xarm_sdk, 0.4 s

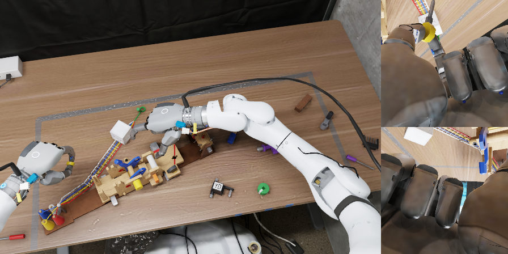R 513 118 162, -12 39 -91, -73 -66 -18, 77, tips -73 -118 233, -71 -211 234, -30 -145 134, -9 -147 131, 10 -153 122. L 491 342 167, 21 -21 -95, 95 -20 25, 4, tips -54 161 218, -56 176 221, -30 153 127, -9 155 123, 10 161 115. Camera 47 80 1131, 46 -9 -88, -19 -98 0
right.set_servo_cartesian([512.9, 118.3, 161.6, -168.6, 21.1, -44.0])
right.set_gripper_position(691)
right.move_thumb(-73.4, -118.2, 233.4)
right.move_index(-71.0, -210.8, 233.8)
right.move_middle(-30.0, -144.6, 134.2)
right.move_ring(-8.9, -146.8, 130.5)
right.move_little(10.0, -153.5, 122.4)
left.set_servo_cartesian([491.0, 342.2, 166.8, 165.1, 9.1, 75.9])
left.set_gripper_position(37)
left.move_thumb(-54.2, 161.3, 218.1)
left.move_index(-55.9, 176.0, 221.3)
left.move_middle(-29.8, 152.9, 127.1)
left.move_ring(-9.0, 154.8, 123.3)
left.move_little(10.4, 160.5, 115.1)

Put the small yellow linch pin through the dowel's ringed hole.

right.set_servo_cartesian([511.5, 118.6, 160.6, -168.8, 21.3, -44.0])
right.set_gripper_position(714)
right.move_thumb(-73.1, -119.0, 233.5)
right.move_index(-70.9, -210.7, 233.8)
right.move_middle(-29.9, -144.5, 134.2)
right.move_ring(-9.0, -146.8, 130.5)
left.set_servo_cartesian([496.1, 290.0, 176.6, 166.1, 16.5, 79.6])
left.set_gripper_position(0)
left.move_thumb(-54.3, 161.1, 218.2)
left.move_index(-55.8, 175.7, 221.1)
left.move_ring(-9.0, 154.7, 123.5)
